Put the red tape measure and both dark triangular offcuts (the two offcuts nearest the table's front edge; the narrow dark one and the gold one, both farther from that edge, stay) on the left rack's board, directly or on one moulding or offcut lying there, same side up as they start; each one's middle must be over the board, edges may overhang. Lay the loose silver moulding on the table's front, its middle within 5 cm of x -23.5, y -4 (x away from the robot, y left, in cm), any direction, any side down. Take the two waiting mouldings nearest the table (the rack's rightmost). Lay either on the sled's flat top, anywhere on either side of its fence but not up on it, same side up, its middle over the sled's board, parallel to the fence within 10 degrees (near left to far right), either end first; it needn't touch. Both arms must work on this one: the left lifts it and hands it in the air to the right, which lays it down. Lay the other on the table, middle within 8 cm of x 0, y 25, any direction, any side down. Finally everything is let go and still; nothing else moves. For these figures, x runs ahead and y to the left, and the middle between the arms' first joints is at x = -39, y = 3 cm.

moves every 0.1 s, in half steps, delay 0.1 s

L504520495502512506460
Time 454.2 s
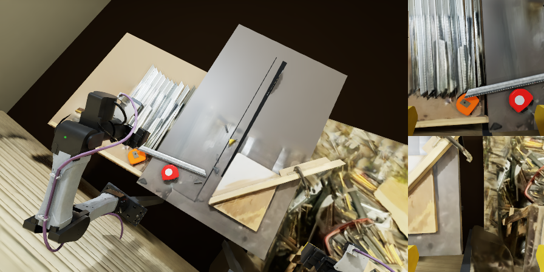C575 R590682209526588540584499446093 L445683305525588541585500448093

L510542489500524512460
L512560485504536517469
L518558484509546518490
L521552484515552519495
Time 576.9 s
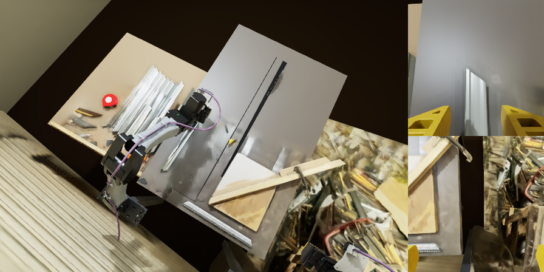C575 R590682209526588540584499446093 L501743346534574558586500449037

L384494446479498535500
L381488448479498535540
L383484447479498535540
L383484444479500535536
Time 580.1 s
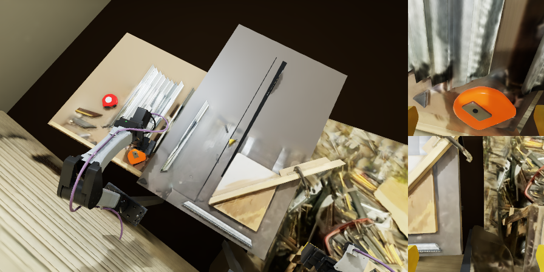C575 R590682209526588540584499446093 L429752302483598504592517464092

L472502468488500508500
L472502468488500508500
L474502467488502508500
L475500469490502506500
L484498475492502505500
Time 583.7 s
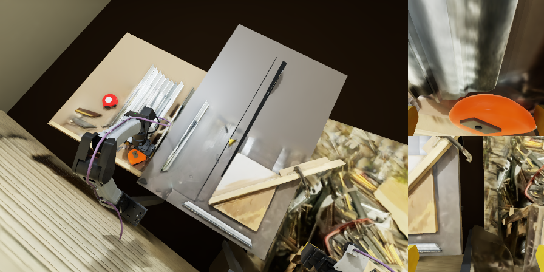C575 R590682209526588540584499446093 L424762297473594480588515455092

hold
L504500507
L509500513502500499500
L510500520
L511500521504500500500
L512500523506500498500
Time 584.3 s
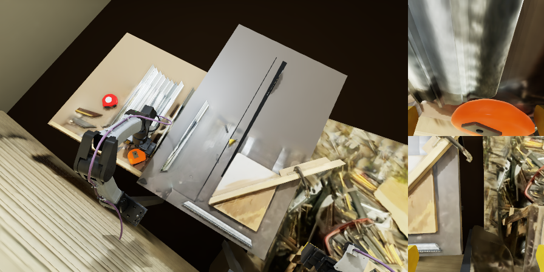C575 R590682209526588540584499446093 L425762299473594480588516455092

L513498525506500498500
L510498520
L511498521
L511500517504500500500
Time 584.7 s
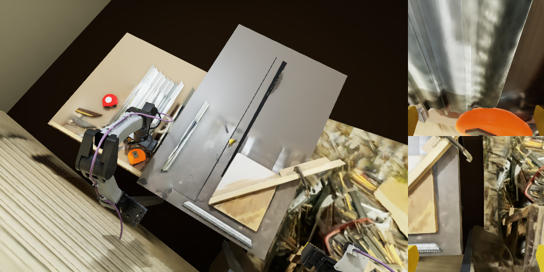C575 R590682209526588540584499446093 L426762302474595482588516456092

L511500517
L511500517504500500500
L510498520
L510498520506500498500
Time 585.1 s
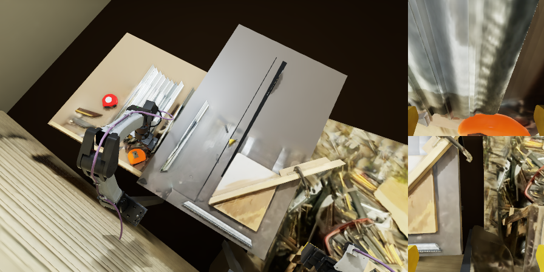C575 R590682209526588540584499446093 L427762305474595483588516456092

L510498515
L508500509
L507500507
L506500506
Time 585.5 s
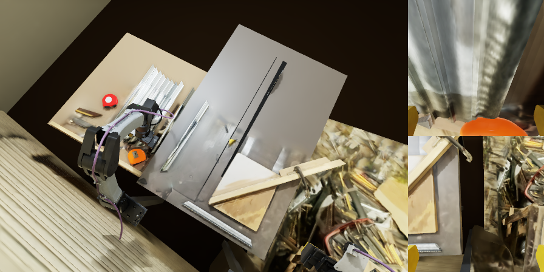C575 R590682209526588540584499446093 L428762307475595484588516456092

L505500504
L505500504
L505500504
L505500504
L505500504
L502500503
L500500504
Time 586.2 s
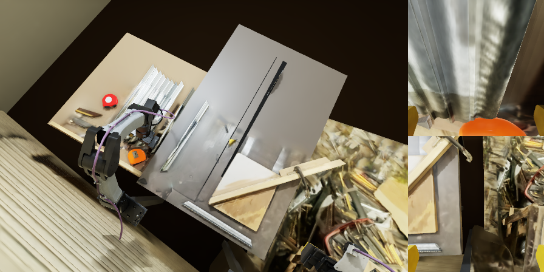C575 R590682209526588540584499446093 L428762307474595484588516455092

L500500504
L500500504
L500500504
L500500504
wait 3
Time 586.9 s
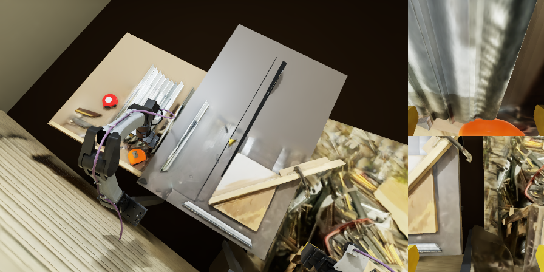C575 R590682209526588540584499446093 L428762307475596485588517456092

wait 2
L501472502509500496500
L501446502517500494500
L504430500523508488500
L507424493525514484500
L509452485518528479500
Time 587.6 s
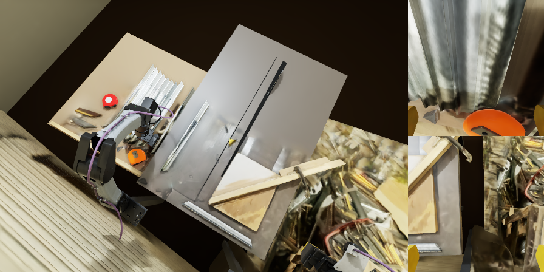C575 R590682209526588540584499446093 L429755309478597494589518457092

L512480482508542476500
L515500483504552473500
L518504488505556471500
L522500493508558471500
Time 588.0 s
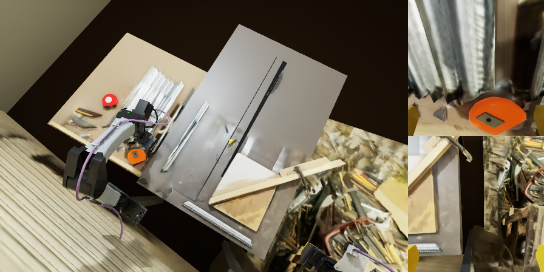C575 R590682209526588540584499446093 L430751307485599503581514443092

L521498496511558469500
L524498496512560471500
L525500494513560472500
L526500495516562473500
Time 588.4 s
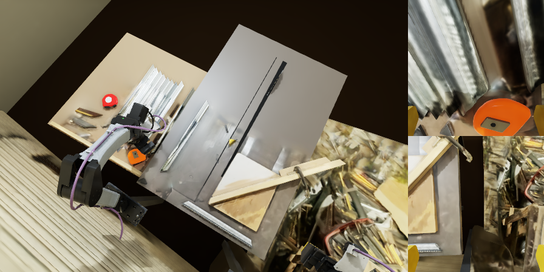C575 R590682209526588540584499446093 L432751306497600508565508425092

L526500495518562472500
L527498497519562474500
L528496499521562474500
L529496500523562476500
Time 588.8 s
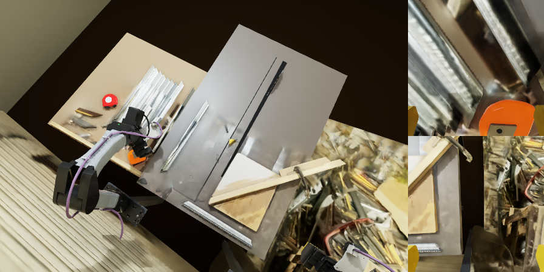C575 R590682209526588540584499446093 L434752304510599512541508409092

L528496499525560477500
L528496499526560478500
L528494496528562477500
L528494499528558480500
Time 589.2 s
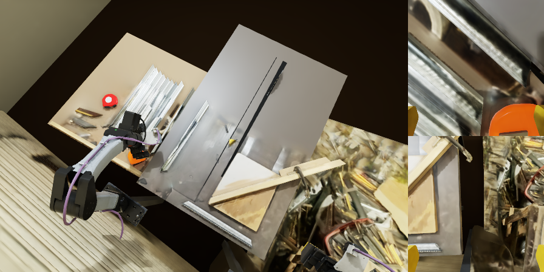C575 R590682209526588540584499446093 L435753303519597516520513403092

L526492500528554480500
L524492501522540483500
L520490501516526485500
L516490502511516488500
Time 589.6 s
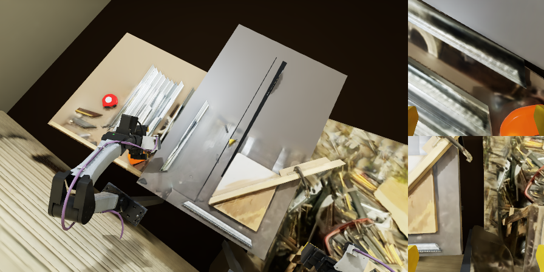C575 R590682209526588540584499446093 L437753303527594519500520402092

L513492499509512487500
L511492498507510488500
L511492498507508488500
L511494498505506490500
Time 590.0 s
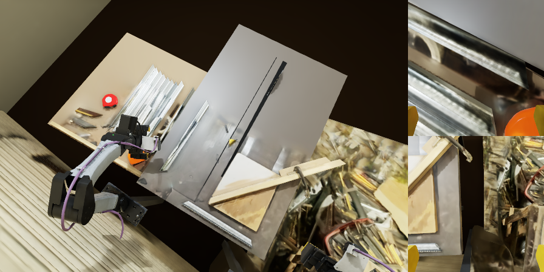C575 R590682209526588540584499446093 L438753303529593521496523403092

L508496497503504493500
L504498500
hold
hold
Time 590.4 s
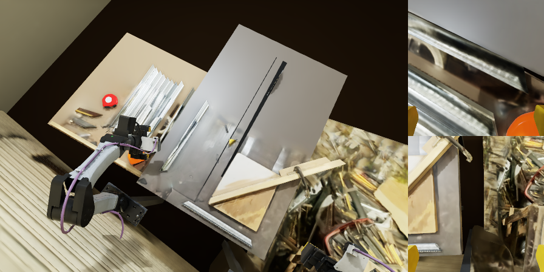C575 R590682209526588540584499446093 L439752303533592521495525403092

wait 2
L502510499496498500500
L503520498492498503500
L503530498488498503500
L505540497483498504500
L503540498482498505500
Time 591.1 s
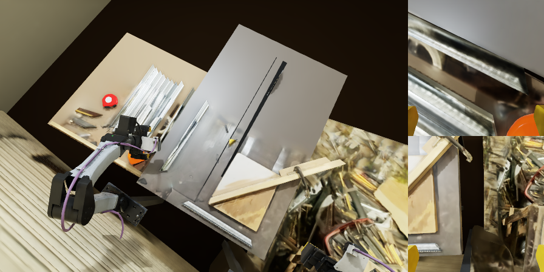C575 R590682209526588540584499446093 L439754303533592519495522403092

L504532502486498504500
L503522508489498502500
L504518514492498503500
L506516513492498503500
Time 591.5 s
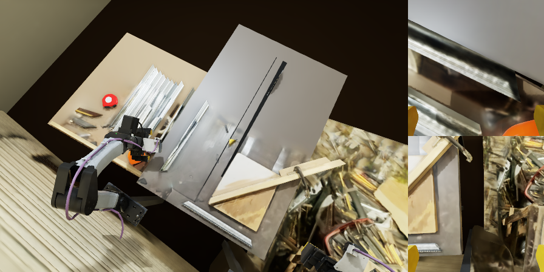C575 R590682209526588540584499446093 L438759300532594512495515401092

L506518513492498503500
L505516511492498503500
L505510511494498502500
L504508509495498503500
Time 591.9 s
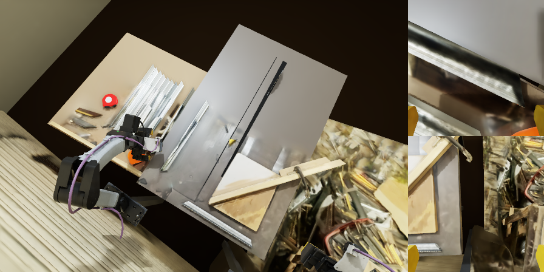C575 R590682209526588540584499446093 L439761301532594509495512401092

L503506508
L503506508
L503506508
L502506511
L500504507
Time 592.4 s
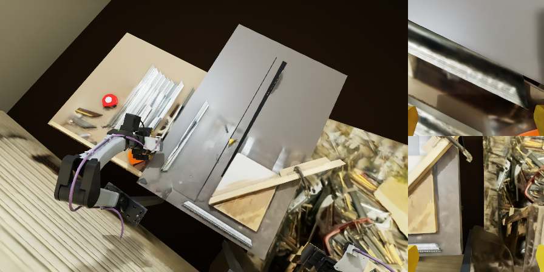C575 R590682209526588540584499446093 L439761301532594509495511401092

hold
hold
hold
hold
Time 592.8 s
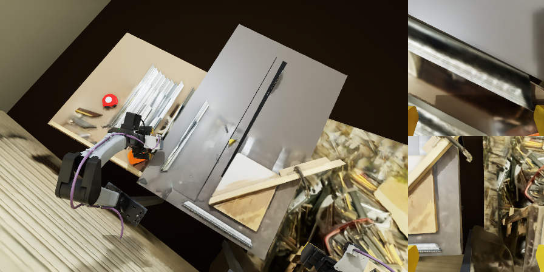C575 R590682209526588540584499446093 L439762303531595509496511401092

hold
L500502496
L500502496
hold
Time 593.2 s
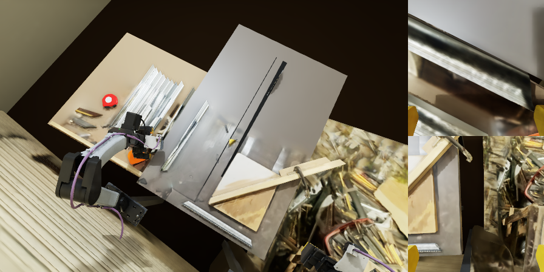C575 R590682209526588540584499446093 L439762303530595509496511401092

L500500504
L501500513
L502500525
L502500532502498499500
L501498535
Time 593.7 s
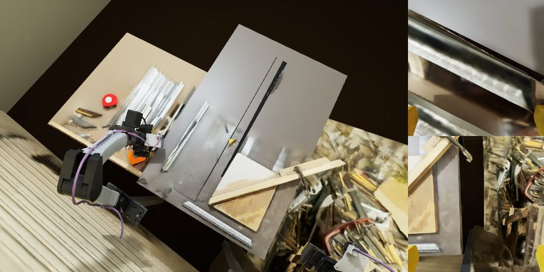C575 R590682209526588540584499446093 L440762305530595509496510401092

L501498535503498498500
L498498537
L498498537504496500500
L498498537
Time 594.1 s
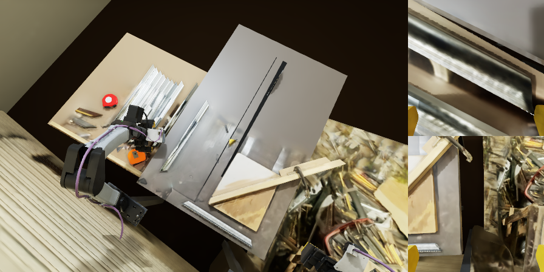C575 R590682209526588540584499446093 L441762311530595510496512401092

L498498537504498500500
L496500527
L494500523503498498500
L494500523
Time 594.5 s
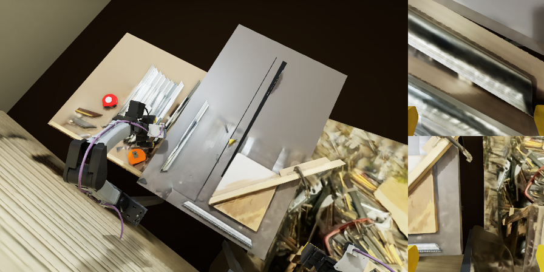C575 R590682209526588540584499446093 L442761316531594512496514401092

L494500528
L492500522
L492500517503496498500
L491500515
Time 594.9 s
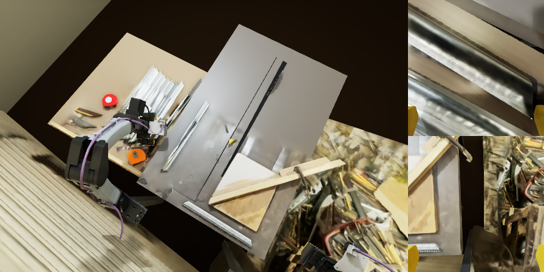C575 R590682209526588540584499446093 L442761319531594513496515401092

L491500523
L491498527
L491498520
L490500511
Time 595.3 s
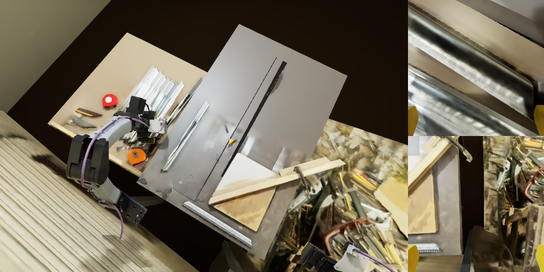C575 R590682209526588540584499446093 L442761322531594514496516401092

L489502505
L491502504
L491502504
L491502504
L491502504
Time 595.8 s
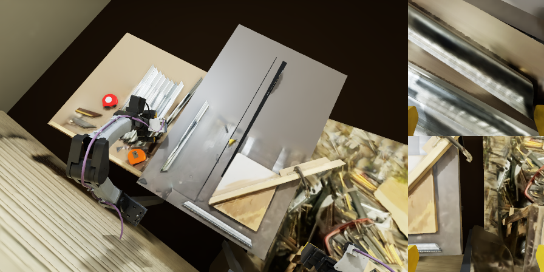C575 R590682209526588540584499446093 L442761322531594514497516401092

L495500503
hold
hold
hold
